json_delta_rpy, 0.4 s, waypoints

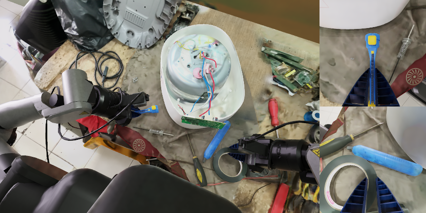R 310 -208 41, -8 57 -82, 99 13 0, 15. L 306 171 49, 27 -42 -87, -83 -55 0, 10. Camera 134 4 769, 30 13 -95, 39 -92 0

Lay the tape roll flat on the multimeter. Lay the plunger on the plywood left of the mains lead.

{"right": {"position": {"x": 7.3, "y": -14.9, "z": 29.8}, "rotation": {"roll": 0.3, "pitch": 0.0, "yaw": 0.2}, "grip": 0.00}, "left": {"position": {"x": -2.0, "y": 39.6, "z": 20.0}, "rotation": {"roll": -0.2, "pitch": -0.1, "yaw": 2.4}, "grip": 0.00}}
